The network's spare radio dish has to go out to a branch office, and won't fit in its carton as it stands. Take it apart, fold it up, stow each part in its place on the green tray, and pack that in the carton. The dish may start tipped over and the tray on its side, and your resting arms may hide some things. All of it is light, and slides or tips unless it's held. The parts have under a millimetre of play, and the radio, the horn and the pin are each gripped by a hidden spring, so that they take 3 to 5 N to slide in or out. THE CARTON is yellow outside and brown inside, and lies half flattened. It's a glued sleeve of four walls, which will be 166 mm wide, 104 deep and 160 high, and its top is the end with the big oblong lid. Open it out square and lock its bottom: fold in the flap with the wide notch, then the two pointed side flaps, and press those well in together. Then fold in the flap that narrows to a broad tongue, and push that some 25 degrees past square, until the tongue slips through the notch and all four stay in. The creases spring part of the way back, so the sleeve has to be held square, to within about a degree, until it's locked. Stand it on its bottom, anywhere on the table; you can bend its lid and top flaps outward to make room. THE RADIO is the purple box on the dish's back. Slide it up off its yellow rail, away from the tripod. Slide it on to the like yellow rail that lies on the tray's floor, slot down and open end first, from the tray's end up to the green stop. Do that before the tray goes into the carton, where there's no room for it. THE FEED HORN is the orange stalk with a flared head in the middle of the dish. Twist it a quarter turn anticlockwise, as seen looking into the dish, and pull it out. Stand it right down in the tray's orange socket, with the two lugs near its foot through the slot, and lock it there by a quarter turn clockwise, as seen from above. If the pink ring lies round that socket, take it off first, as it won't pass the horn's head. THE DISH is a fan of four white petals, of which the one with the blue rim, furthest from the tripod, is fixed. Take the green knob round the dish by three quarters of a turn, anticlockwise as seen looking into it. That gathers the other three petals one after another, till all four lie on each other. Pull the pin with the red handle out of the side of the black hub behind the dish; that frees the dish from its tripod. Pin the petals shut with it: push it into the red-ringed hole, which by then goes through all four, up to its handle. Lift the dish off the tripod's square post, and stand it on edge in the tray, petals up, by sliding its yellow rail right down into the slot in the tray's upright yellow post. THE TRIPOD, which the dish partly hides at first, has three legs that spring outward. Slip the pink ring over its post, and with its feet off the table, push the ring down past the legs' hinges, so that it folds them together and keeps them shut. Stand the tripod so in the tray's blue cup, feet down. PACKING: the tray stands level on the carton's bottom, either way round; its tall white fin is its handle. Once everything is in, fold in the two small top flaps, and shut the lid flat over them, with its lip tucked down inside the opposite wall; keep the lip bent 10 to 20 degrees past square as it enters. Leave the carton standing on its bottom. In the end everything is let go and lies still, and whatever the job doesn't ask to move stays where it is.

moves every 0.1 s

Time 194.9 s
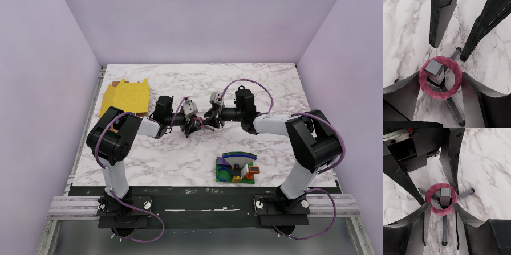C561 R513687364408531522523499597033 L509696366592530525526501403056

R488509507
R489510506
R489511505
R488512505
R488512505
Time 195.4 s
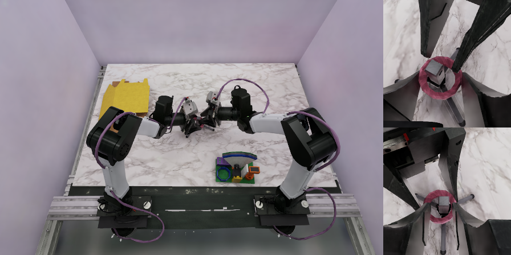C561 R509687365407531522523498597033 L509696366592530525526501403056

R491511504
R494509504
R496508504
R496508503
R496508503
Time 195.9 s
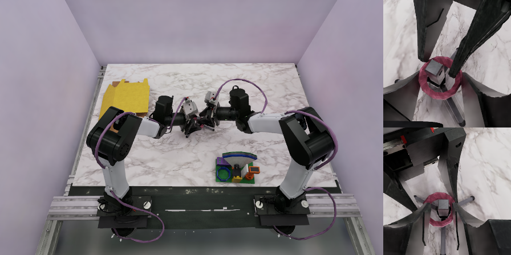C561 R508688366408531522523498597033 L509696366592530525526501403056

R496508503
R497508502
R498505501
R499502500
hold
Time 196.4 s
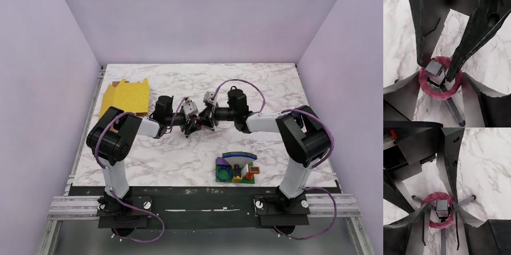C561 R507690366408532522524501597033 L509696366592530525526501403056

R500499500501500500467
R500499500501500500467
R500500500501500500477
R500500500501500500485
R500500500501500500485
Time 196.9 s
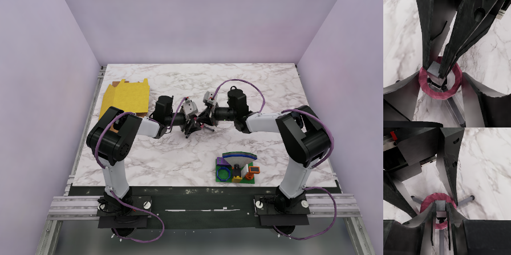C561 R507690367408532523524500597016 L509696366592530525526501403056

R500500500501500500485
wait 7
R501501498
R501501498
R501501498
R501501498
hold
hold
R501498499 L500498499
R501496498498500500490 L500496499499500500490
R501488498 L500488499
R501480498 L500479499
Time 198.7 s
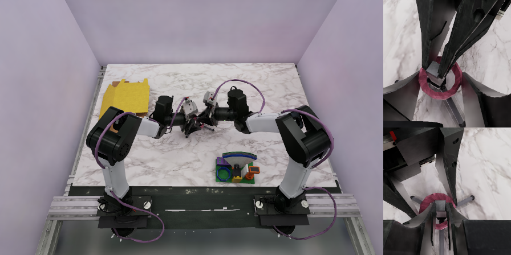C561 R507690366408532523524500597016 L509696366592530525526501403056

R501469499499500500490 L500468499
R500458501 L500461501
R499450503 L500463500
R500452503 L500465499
R501462501 L499475497
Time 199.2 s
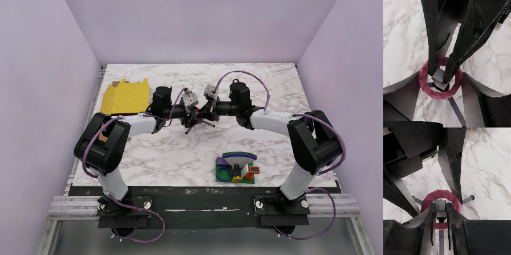C561 R507678367408531523524499597016 L510681367593528526526504403056

R501470500 L498483495496500501490
R502479500 L498492495496500501490
R502485500 L499498496496500501490
R501486500 L499499497497500501490
R501485501 L500498498
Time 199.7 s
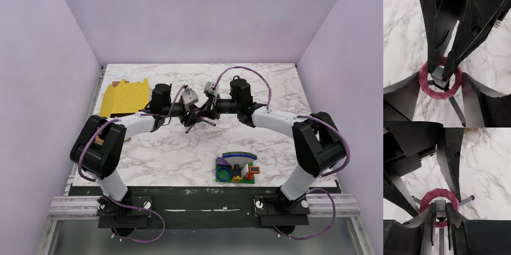C561 R507676366408533523524501597016 L509679366592529525526502403056

R501484502 L500497499
R500484502 L500496499
R500484503 L500496499
R499486503 L500498499
R500492502
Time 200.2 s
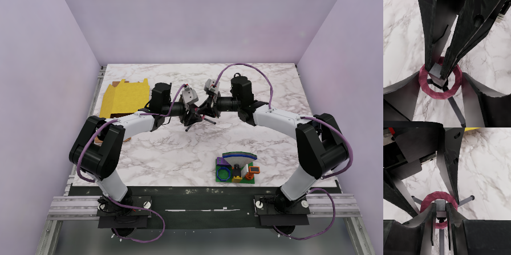C561 R507672367408532523524500597016 L509677366592529525526502403056

hold
R500503499
R500503499
R500502499
R500502499
R500502499
R500502499
R500502499
R500502500
R500502500
R500502500
R500502500
R500502500
R500502500
R500502500
R500502500
R500502500 L500506502
R500502500 L499511505500499500490
R500502500 L498516503498499501490
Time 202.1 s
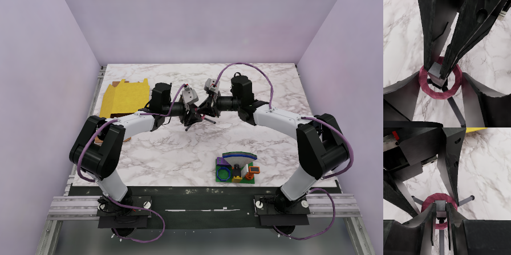C561 R507671366408532523524500597016 L510678366592530525526501403056

R500502500 L497521499496499502490
R500500500 L495524495493499503490
R500499500 L494525493492499504490
L493526492491499504490
R500497500 L493529490490499505490
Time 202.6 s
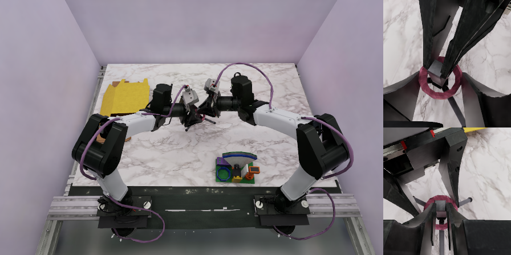C561 R507672366408532523524500597016 L510680366592530524525500403056

R500495500 L492531489489499505490
R500494500 L491534488488499506490
R500493501 L491534488488499506490
R500489502 L490536487488498507490
R499486502 L489536486487498507490
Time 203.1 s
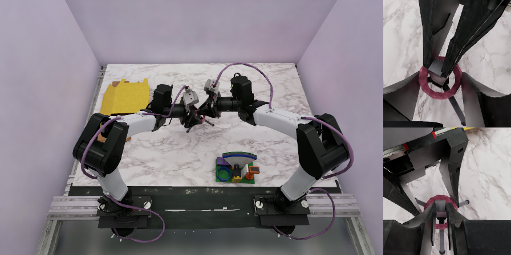C561 R507672366408533522524502597016 L510682366592531523524498403056

R499484502 L489535487488498507490
R499482503503500501490 L489534488488498507490
R499481504503500502490 L490533488489498506490
R498480504504500502490 L490532489490498506490
R498479505504500502490 L490530489490497506490
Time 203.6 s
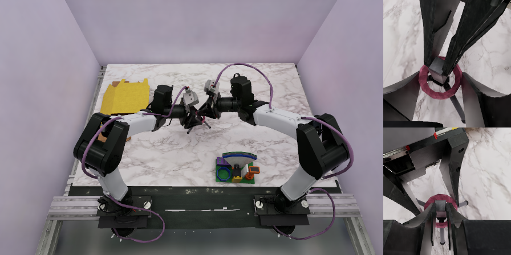C561 R508673365409535521524504597016 L510683365592532521524496403056

R498479505505500502490 L489530490490497506490
R498479505505500503490 L490529490491497506490
R498477507506500503490 L491527492492497506490
R498476509506501503490 L492526493492497506490
R498476509506501503490 L491526493492497506490
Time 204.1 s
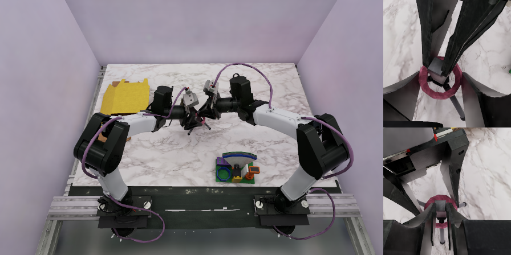C561 R507673364409536520523505597016 L510683364593532520523495403056

R499478508506501503490 L491526493492497506490
R499482507506501503490 L491527492491497507490
R499482506506500503490 L491528491491497507490
R499484506506500503490 L491528491491497507490
R499487505506500503490 L491528491491497507490
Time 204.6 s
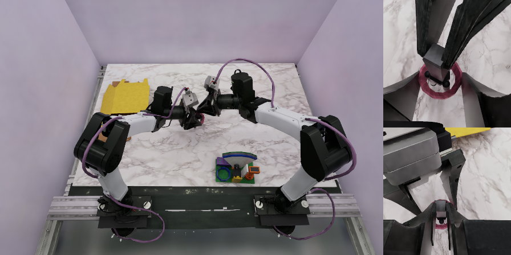C561 R507666365407531521522502597016 L508686365591535523526494404056

R501501504503501500490 L493522490492499505490
R503518504499502497490 L498512489494501502490
R504523505498503496490 L500506490496502501490
R504523505498503496490 L501505491496502500490
R504522505499503496490 L501504492497502500490
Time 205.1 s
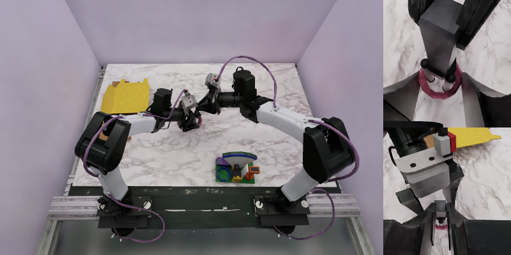C561 R506663365406528519520502598016 L507690364589538523529492405056

R504519505500503496490 L501503493497502500490
R505517506500503496490 L502501494
R505517506500504496490 L502500495
R505517506500504496490 L502500495
R505516506500504496490 L502500495
R505516506500504496490 L502499495
R505516506500504496490 L503499495
R505515507500504496490 L503499495
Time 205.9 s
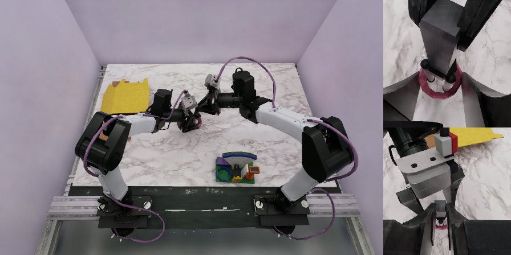C561 R506664364406528518520502598016 L506691364589539523529491405056

R505515507501504496490 L503498496
R503510503500502498490 L502496498
R501504500499500499490 L501494500500501499490
R500501499 L500492501
R500498499500500500490 L500491503501500499490
R500498499 L500491503501500499522
R500498500 L500490503501501499522
R500498500 L500490503501501499521
R500500496 L503485507504501497500
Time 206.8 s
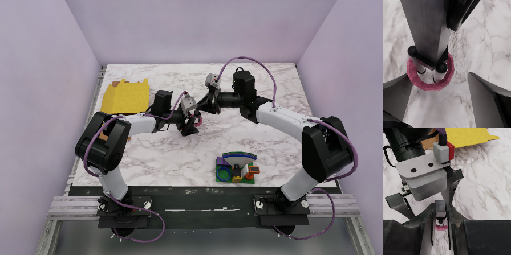C561 R506664365406528520521500598016 L505693362588543521529486405078

R499500495 L504484506505502497500
R499500495497499500490 L505484505506503496500
R500503493496499499490 L493480500505504497500
R501505492495499498490 L481475495504504497500
R503499491490502496490 L470470498506502497500
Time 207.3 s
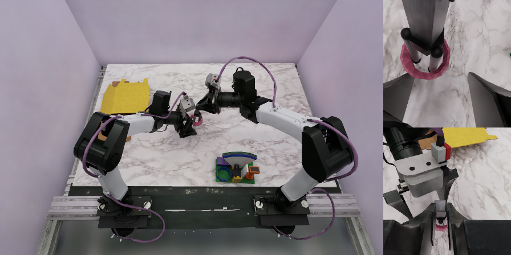C561 R506664366407528522522498597016 L502694359587545518529482406078

R505493489486504494490 L466463503511500497500
R502486477476513488490 L466466517521492504500
R500484464468521483490 L467473524527485511500
R500487442463531479490 L463481526534475520500
R501494423461537476490 L457484530539467527500
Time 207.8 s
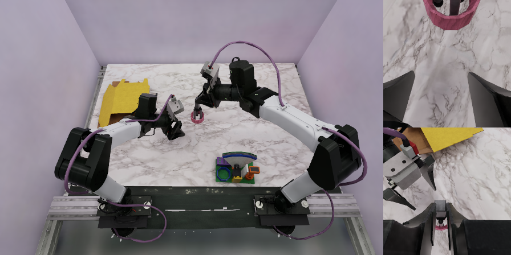C561 R504651363416540536542506591016 L487692357577553534543495410078

R514507413466542476490 L454480531543462530460
R528515413472545476490 L452472534545459530460
R545519419483546479490 L449465534546456527460
R554518425492546482490 L447459532546455525480
R561518435502544488490 L446456528545454522485
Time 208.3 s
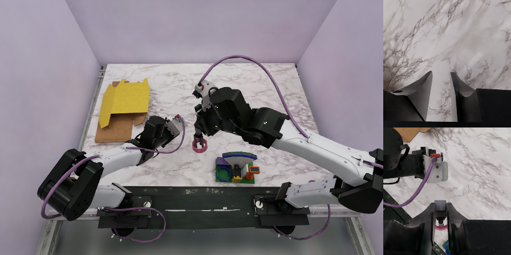C561 R506644332442558558575510565016 L473698355534560573562544435024

R565521444508541491490 L447452525544454519494
R563526451513533495490 L449459522540457516500
R558526455516525498490 L452471518535460514500
R553532461518518501490 L450482519529464512500
R549534468519513502490 L450488521525468509500
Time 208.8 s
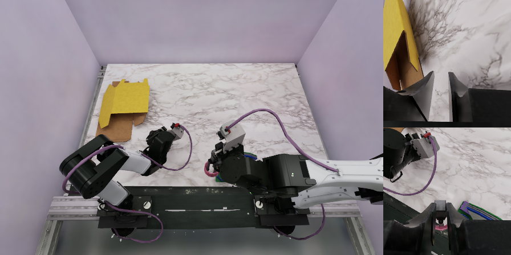C561 R520648309455545577588506548016 L456702356488543590558577472021

R544537483517511501490 L455484528524474504500
R538537495514510499490 L459481533524478500500
R532537507511509497490 L470477534523485497500
R528537513508508496490 L480477533521490495500
R523534511506505495490 L490477527517494495500
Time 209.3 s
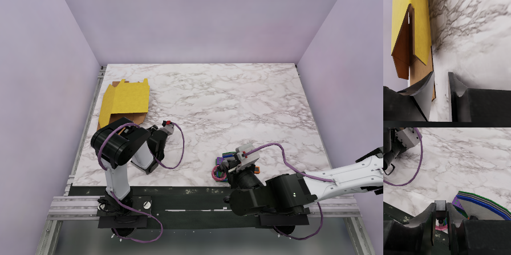C561 R528659306459534585590505542016 L442706361468532589554583490020

R518530509504504495490 L498477522515496494500
R515522507504503494490 L502477518513497494500
R513518505504502493490 L503477516513497495500
R513515503503501492490 L503477516513497495500
R513515503503501491490 L503477516513497495500
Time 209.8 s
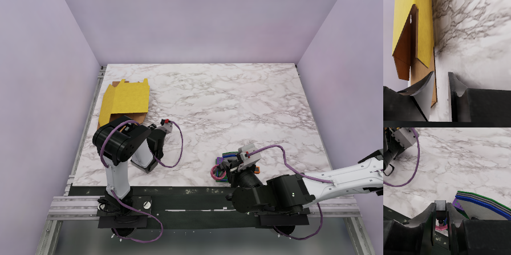C561 R529662307458531585591509541016 L441706363467530589555583492020

R514516503503502490490 L503477515512497495500
R515517502503501489490 L502480512511498495500
R514516502503501489490 L500484507508498497500
R512513501503501491490 L499488504506498498500
R509509501502501493490 L499492502504499499500
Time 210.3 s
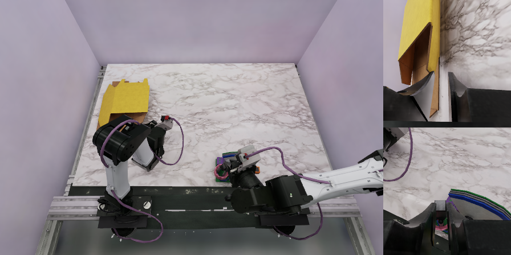C561 R532665308462532587592502540016 L442702366467524591558582499020

R506505500501501496490 L500494501503499499500
R503502500 L500496501
L500498500
hold
hold
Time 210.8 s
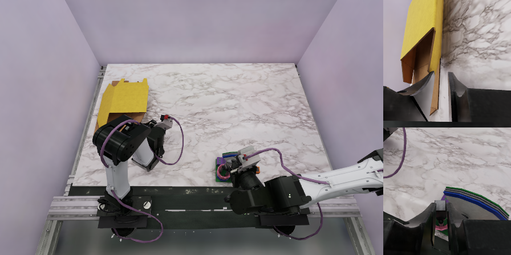C561 R533666308464533587592499539016 L442701366466522591558581502020

hold
hold
hold
hold
hold
hold
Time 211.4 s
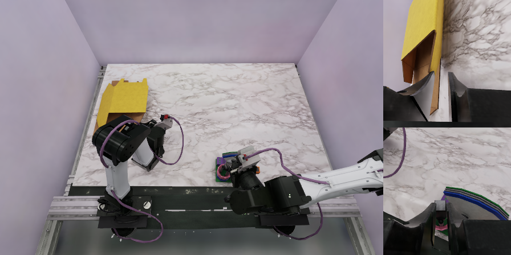C561 R533666308464533587592499539016 L442701366466522592558581502020

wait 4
R501502501
R502504502
R503508502
R504512502
R503514501
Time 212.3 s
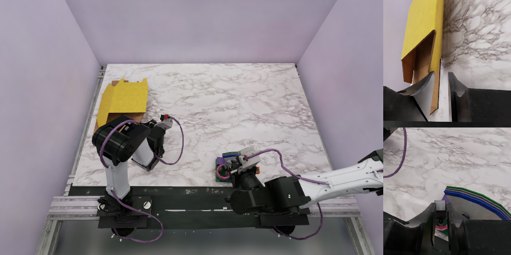C561 R533668308463532587592500539016 L442701366466522592558581502020

R502514501
R502514501
R502514501
R502516500499499498490
R503517500499499497490
